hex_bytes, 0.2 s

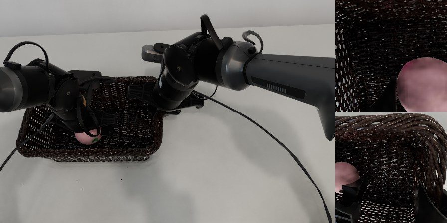R -45 517 300, -29 95 12, 96 29 -1, 13. L -202 572 284, 0 99 12, 100 1 -7, 76. Camera 606, -4 87 50, 100 5 0

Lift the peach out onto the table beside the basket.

800800800800800800FFF80080080080080080058A
